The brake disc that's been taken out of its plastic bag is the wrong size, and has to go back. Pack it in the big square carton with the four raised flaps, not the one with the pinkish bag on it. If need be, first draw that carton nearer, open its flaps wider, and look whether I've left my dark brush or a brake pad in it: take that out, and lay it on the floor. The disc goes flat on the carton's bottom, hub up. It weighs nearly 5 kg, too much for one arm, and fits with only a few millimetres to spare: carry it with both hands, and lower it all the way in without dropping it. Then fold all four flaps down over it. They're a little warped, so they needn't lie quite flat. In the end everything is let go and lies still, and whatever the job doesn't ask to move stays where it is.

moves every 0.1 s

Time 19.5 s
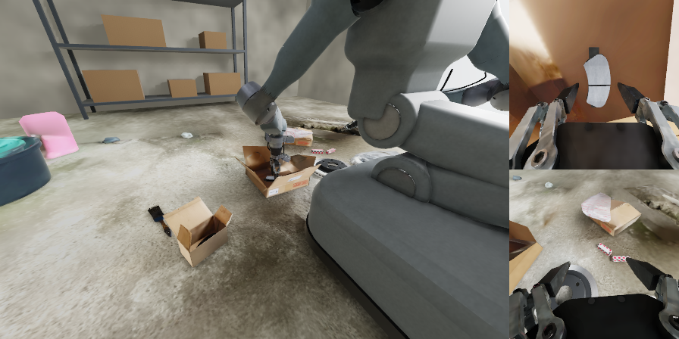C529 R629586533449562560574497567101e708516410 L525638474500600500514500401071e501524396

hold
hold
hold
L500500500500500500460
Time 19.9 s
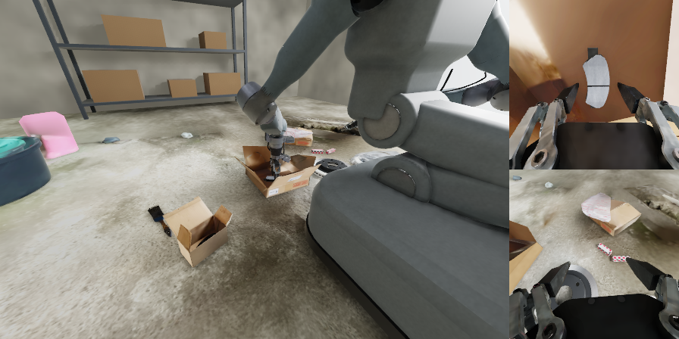C529 R629586533449562560574497567101e708516410 L525638474500600500514500401067e501524396

L500500500500500500460
L500500500500500500460
L500501498500500500460
L500500498500500500460
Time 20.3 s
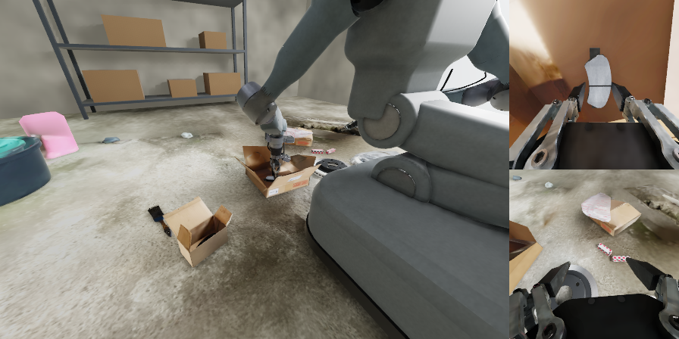C529 R629586533449562560574497567101e708516410 L525638474500600500514500401047e501524396

L500500499500500500460
hold
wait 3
L500497499
L500494499
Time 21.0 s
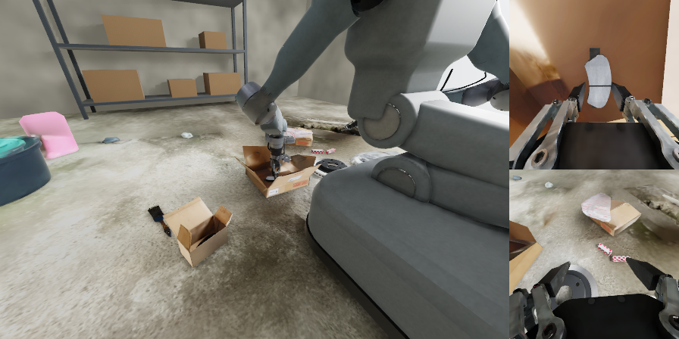C529 R629586533449562560574497567101e708516410 L525638473500600500514500401047e501524396

L500483502
L500474506
L500463509
L501456509
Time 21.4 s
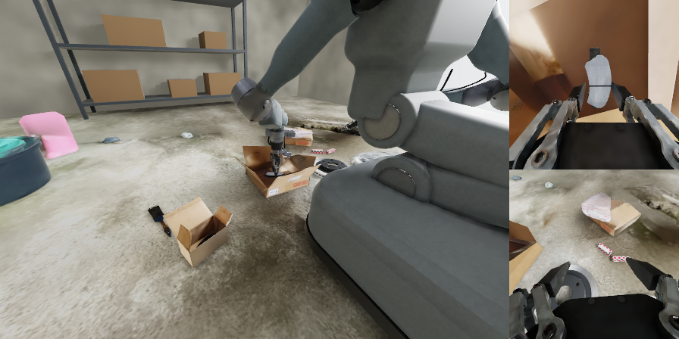C529 R629586533449562560574497567101e708516410 L525630472500600498514498401047e497521394

L501451509
L501449508
L499447503
L498446499
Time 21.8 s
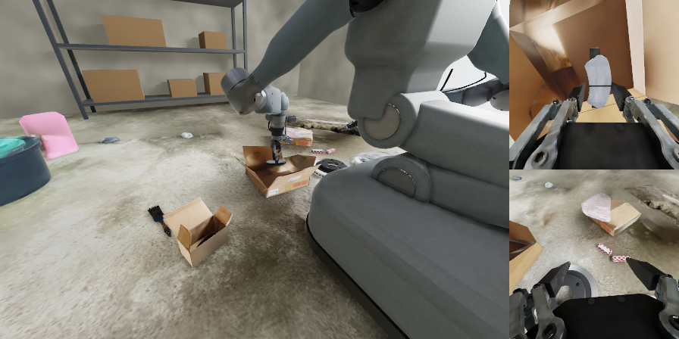C529 R629586533449562560574497567101e708516410 L525609471500600498515498401047e489514391

L494449492502502500490
L493453487502503500490e474470487
L489466480502504500490e475470482
L487477477502506500490
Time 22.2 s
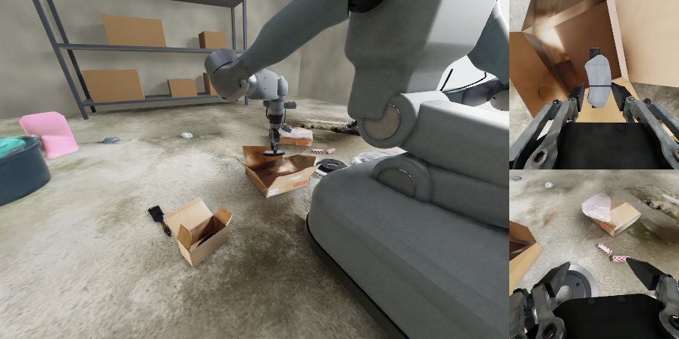C529 R629586533449562560574497567101e708516410 L522594464500600499512499401047e481505386

L489485478501505500490
L490491478501505500490
L488495475502507500490e486476475
L485497469501507500490e486472471
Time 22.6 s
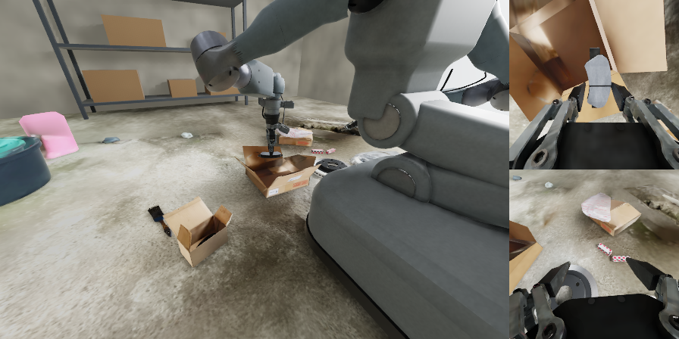C529 R629586533449562560574497567101e708516410 L516591451500600499503499400047e475496374

L490497481501505501490
L492497483501505500490
L490498476502507500490
L483498467501507500490
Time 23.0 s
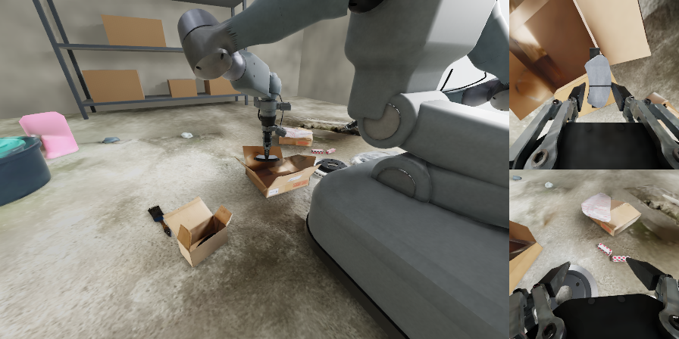C529 R629586533449562560574497567101e708516410 L511591440500600500494499400047e473489365

L492498480501505500490
L492498482501504500490
L490498477501507500490e496476479
L483499467500507500490e497470474
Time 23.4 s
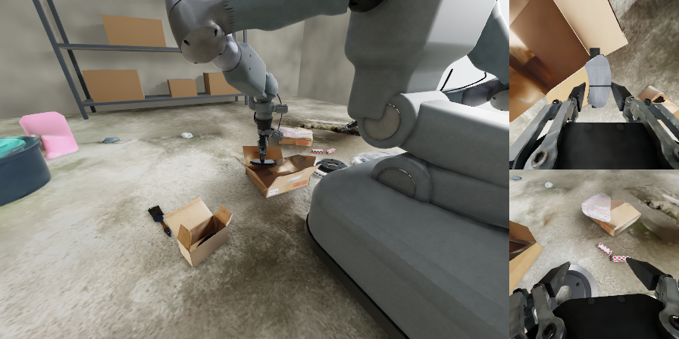C529 R629586533449562560574497567101e708516410 L506591430500600499486499401047e472480355

L491498481501505500490
L491499481501504500490
L490499476501507500490
L483500466500507501490
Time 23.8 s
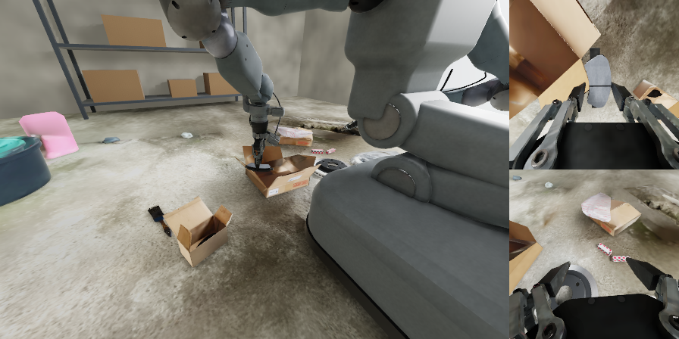C529 R629586533449562560574497567101e708516410 L502591421500600499479499402047e472472348

L492500482501504500490
L493508484500503500490
L491515482501505500490
L489513480500503500490
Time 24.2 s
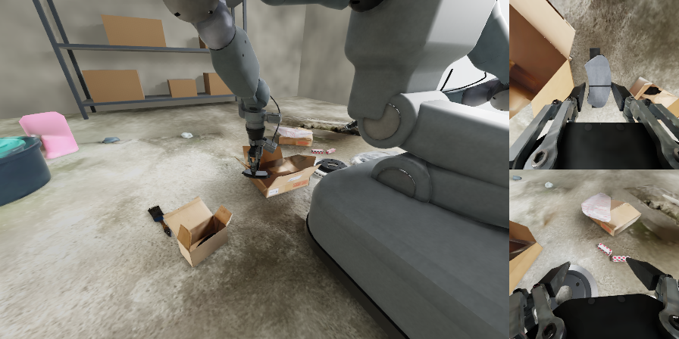C529 R629586533449562560574497567101e708516410 L498595410500600500472500404047e473467343

L493520488
L495529495501501500490
L497529494
L497529495
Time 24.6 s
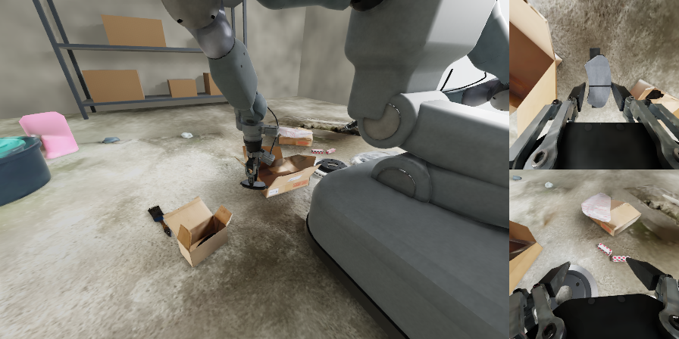C529 R629586533449562560574497567101e708516410 L497605407500600500471500404047e473470344

L497533498
L497532497
L496532497
L496534498
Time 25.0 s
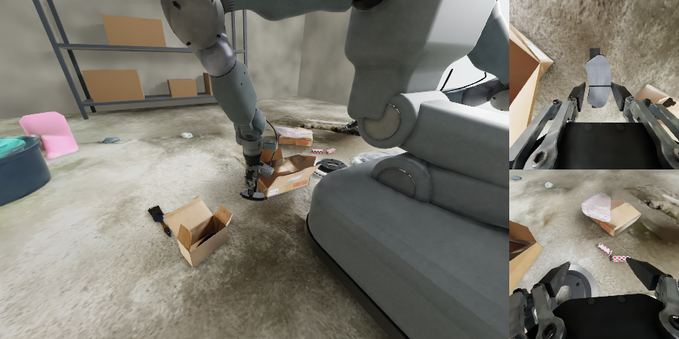C529 R629586533449562560574497567101e708516410 L496616405500600500471500404047e473476347

L496532498
L496528498
L496524500
L498521499
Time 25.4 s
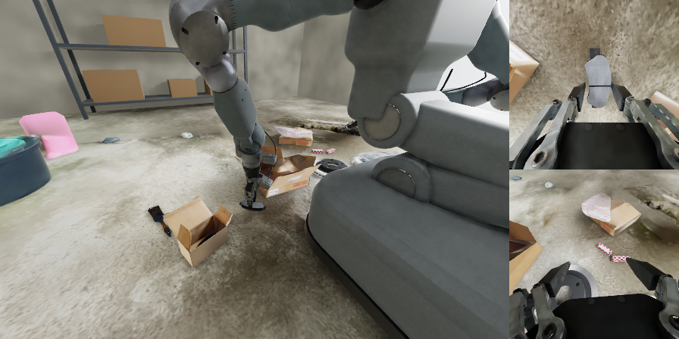C529 R629586533449562560574497567101e708516410 L496628404500600499472500404047e474483350

L498513501
L498511502
L499510504e504510500
L500510503e504510499
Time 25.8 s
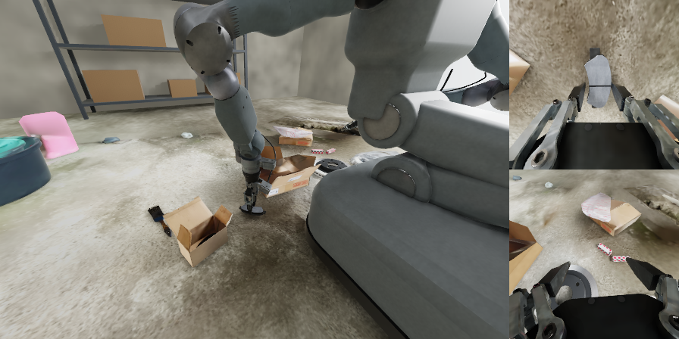C529 R629586533449562560574497567101e708516410 L495634403500600499471499404047e475487351

L499506503
L499506504
L499506505
L500506505
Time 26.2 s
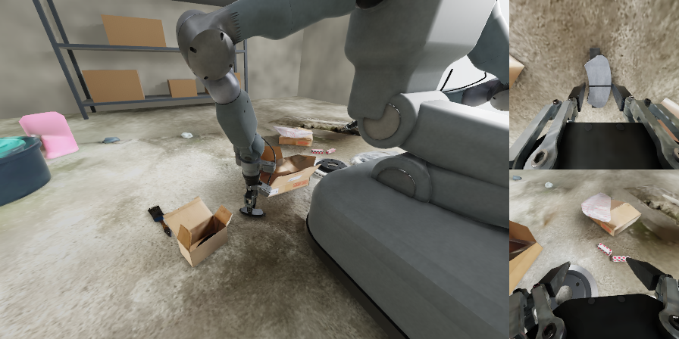C529 R629586533449562560574497567101e708516410 L495636403500600499472499404047e476489351

L500505504
L500505504
L500503504
L500501504
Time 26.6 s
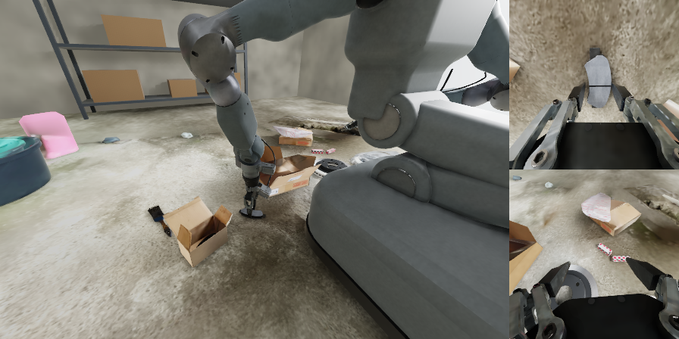C529 R629586533449562560574497567101e708516410 L495638403500600499472499404047e476490352

L500499504
L501499504
L501499504
L501500504
L500500503
L500500503
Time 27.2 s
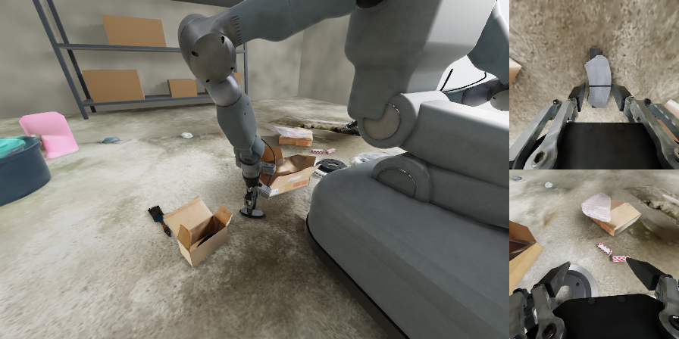C529 R629586533449562560574497567101e708516410 L495638403500600500471500404047e476490352

L500500502
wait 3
L499500501500501500524
L500500500500501500524
L500500500500500500522
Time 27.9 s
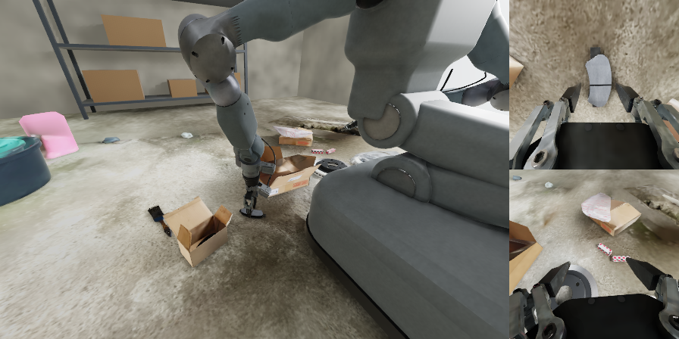C529 R629586533449562560574497567101e708516410 L495638404500600500471500404065e476490352

L500500499500500500508
hold
hold
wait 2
L500498499
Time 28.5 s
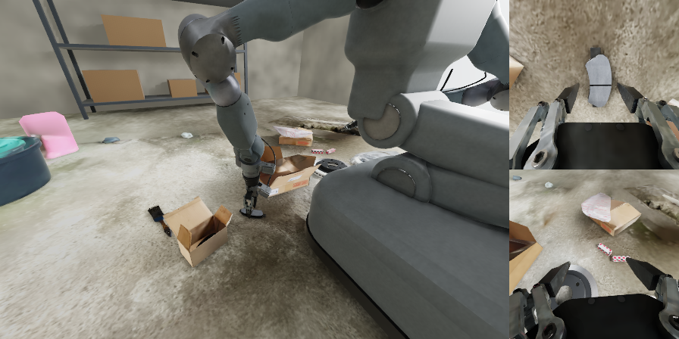C529 R629586533449562560574497567101e708516410 L495638404500600500471500404069e476490352

L500496499
L500486499
L499476500
L499473502
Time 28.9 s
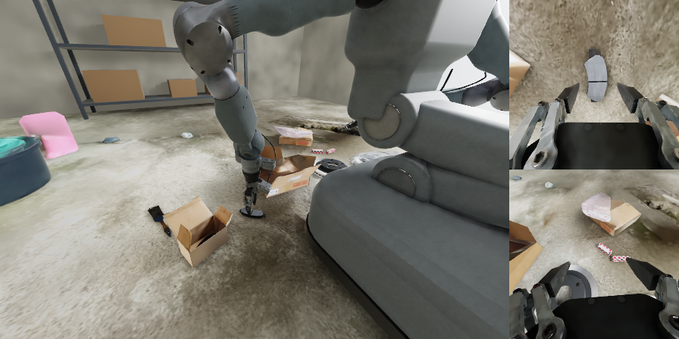C529 R629586533449562560574497567101e708516410 L495633403500600500470500404069e475487350

L500475503
L501485502
L500494502
hold
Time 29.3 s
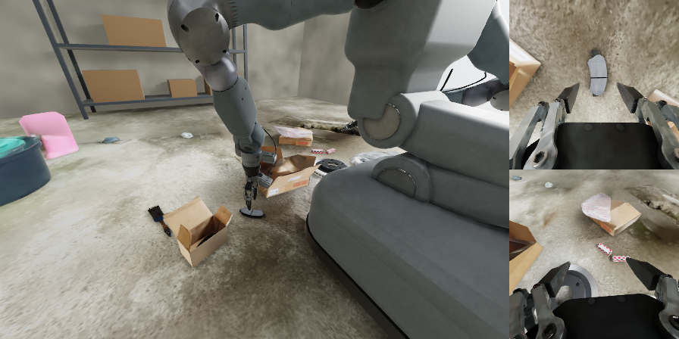C529 R629586533449562560574497567101e708516410 L495627404500600500470500405069e474482349

hold
hold
L499491500500500501532
L499482501500500500532
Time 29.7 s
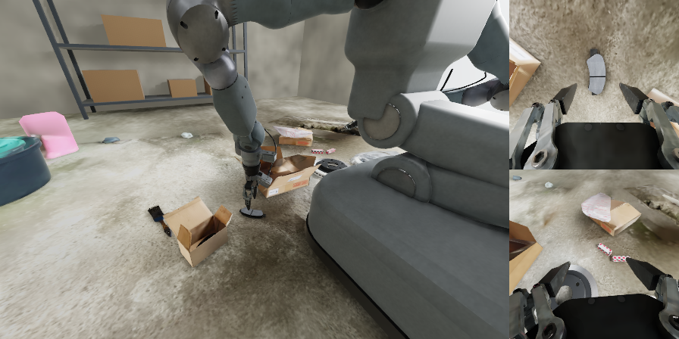C529 R629586533449562560574497567101e708516410 L495625403500600500471500404086e474480348

L501471502500500500524
L501464502500500500507
L503456503
L502451503
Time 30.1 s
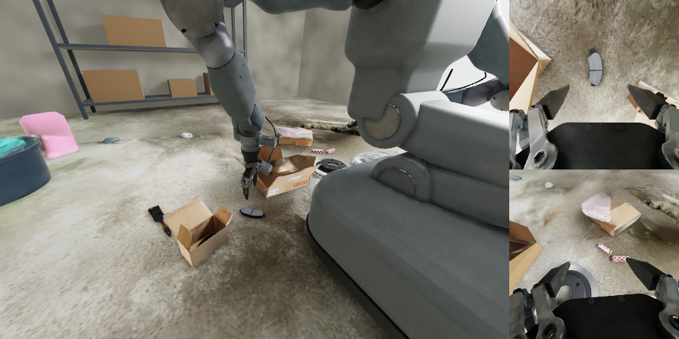C529 R629586533449562560574497567101e708516410 L494609403500600499471499404101e473470343

L503448504
L503449503
L503454504
L502459503
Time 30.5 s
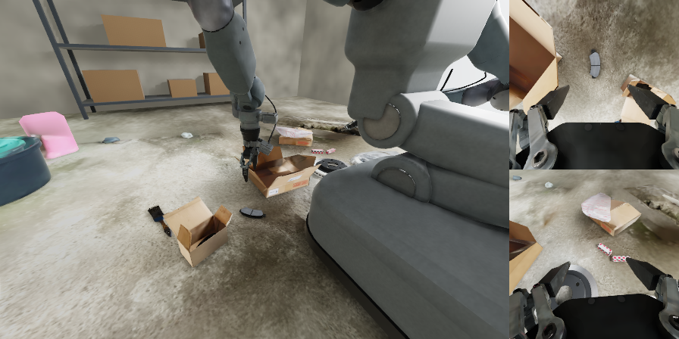C529 R629586533449562560574497567101e708516410 L494592403500600499471499404101e474458338

L503468503
L502474502
L502487502
L500496501
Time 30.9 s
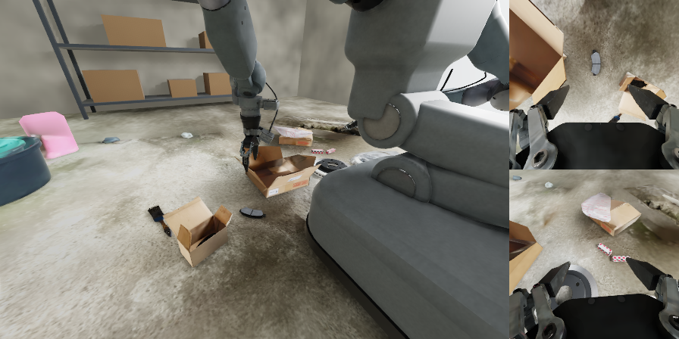C529 R629586533449562560574497567101e708516410 L495582404500600500471500404101e476452334

hold
hold
L503501503501500499500e500501500
L512503510503498496500e499504502
L523505521505496493500e497510505
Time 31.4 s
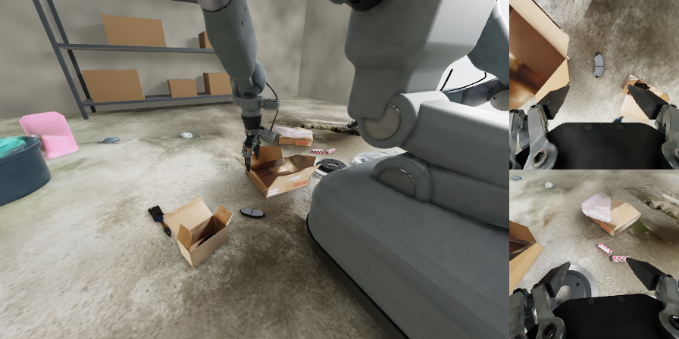C529 R629586533449562560574497567101e708516410 L498582406503600503473503404101e476453335

L533507532508494490500e495517509
L542507542510492487500e494521512
L548505549511490484500e494525515
L553502558512488482500e494530518
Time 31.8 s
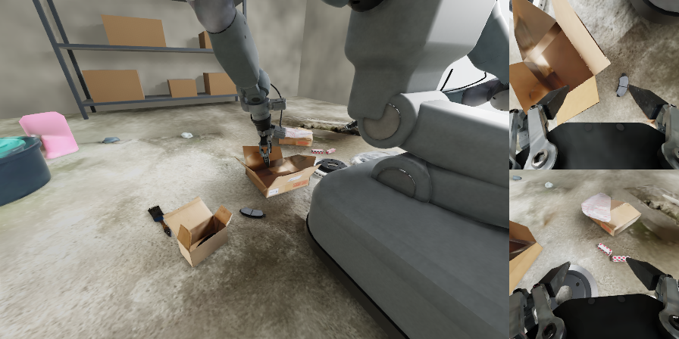C529 R629586533449562560574497567101e708516410 L517584425522596519489522403101e474462340

L555498564512485481500e494533521
L555493569513483480500e495535524
L553489571512482480500e497536527
L549487571510481480500e499538531
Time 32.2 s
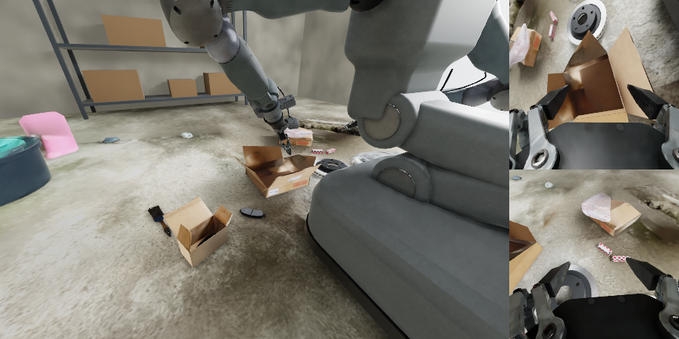C529 R629586533449562560574497567101e708516410 L539580454540580544522537410101e472476350

L545485571509480480500e502539534
L539487569507478481500e504538536
L535490564504478483500e507538539
L533493558501479484500e510537541
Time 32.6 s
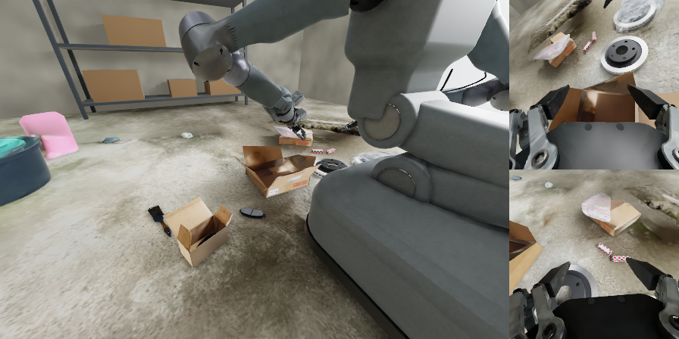C529 R629586533449562560574497567101e708516410 L555574482543564564559533427101e474492365

L530497552498480486500e513535542
L528503545496481488500e516532542
L529507538494482490500e519530542
L530512529492484492500e521527542
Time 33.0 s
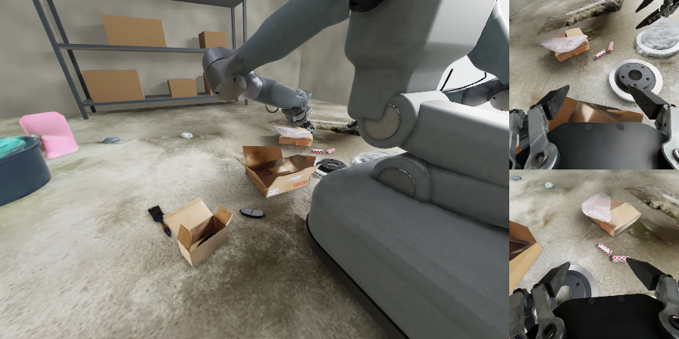C529 R629586533449562560574497567101e708516410 L565575498535562570580518443101e480504380

L532513522491487494500e522523541
L532515514490489496500e523520539
L533515509490491498500e524517537
L533514503490494500500e525515535
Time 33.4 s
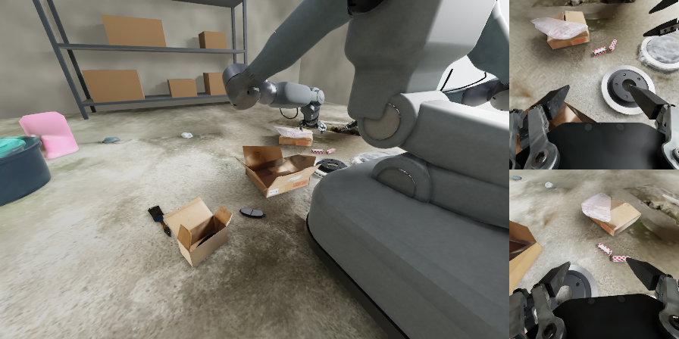C529 R629586533449562560574497567101e708516410 L580582504527571565591504458101e490513398

L531512499490496501500e524512531
L529510497491497501500e522509528
L526508496493498501500e521507524
L522506495494499502500e518505520
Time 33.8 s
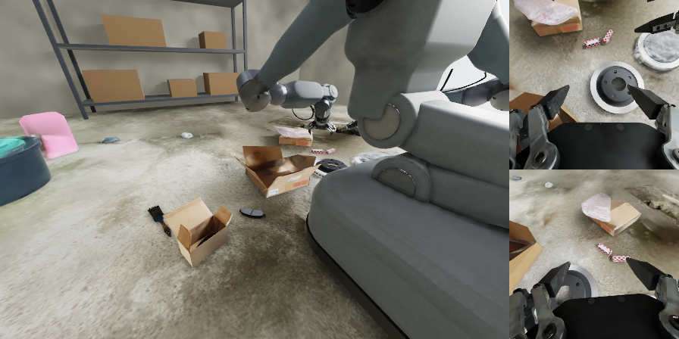C529 R629586533449562560574497567101e708516410 L591585502524579557592500462101e498516408

L518505495495500502500e515504517
L514502497496500502500e512503512
L507502498e507502507
L503500500e503500503
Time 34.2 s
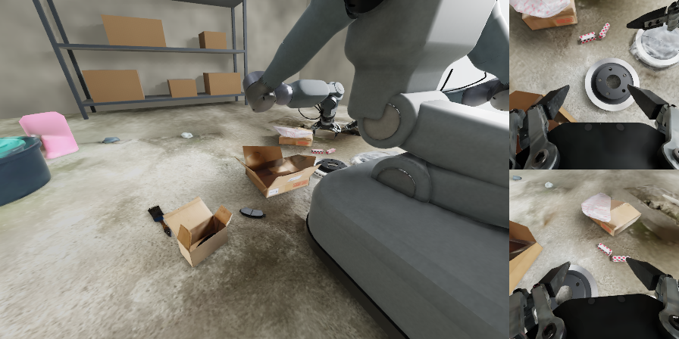C529 R629586533449562560574497567101e708516410 L596586501522582553592500462101e503518413

hold
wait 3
L500508501
L500515501
L501525500e498490512
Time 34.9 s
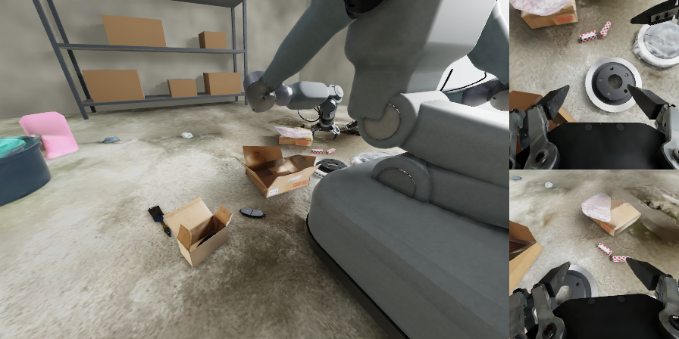C529 R629586533449562560574497567101e708516410 L595589501522582553592500462101e503518413

L501531499e498488516
L498535500
L498534500
L500526499
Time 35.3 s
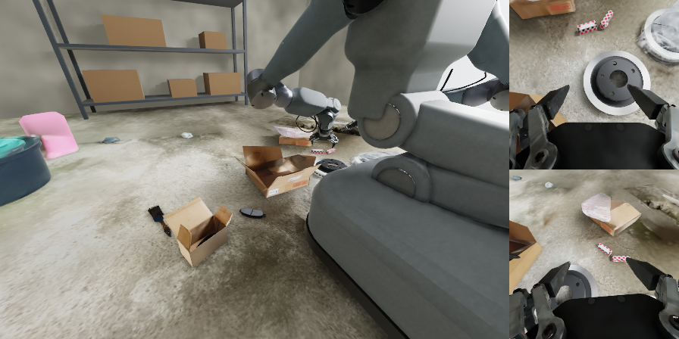C529 R629586533449562560574497567101e708516410 L595601501522582553592500462101e504516417

L501521499e504497508
L501518500e503496509
L500516500
L499513500
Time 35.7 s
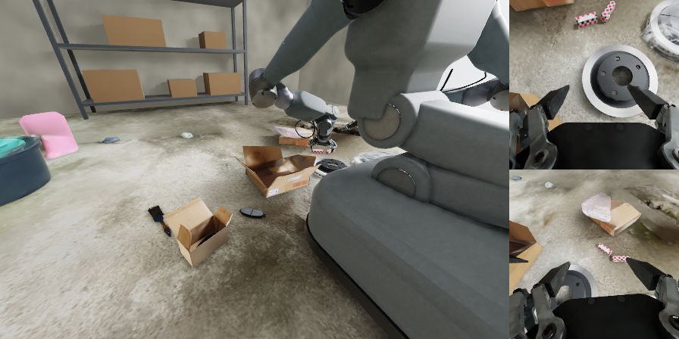C529 R629586533449562560574497567101e708516410 L595609501521582553593500462101e505515419

L502510499
L502508499
L502508500
L502508500
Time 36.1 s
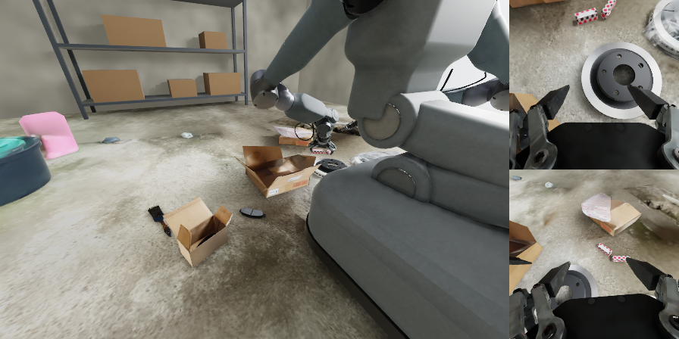C529 R629586533449562560574497567101e708516410 L595613502521582553593500462101e506516419

L502508499
L502507499
L502504499
L502501499
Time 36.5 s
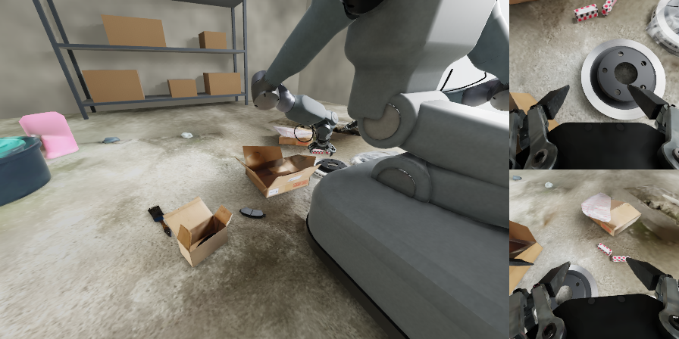C529 R629586533449562560574497567101e708516410 L595615501521582553593501462101e507517419

L503500499
L502500500
L502500500
L502500500
L502500499
hold
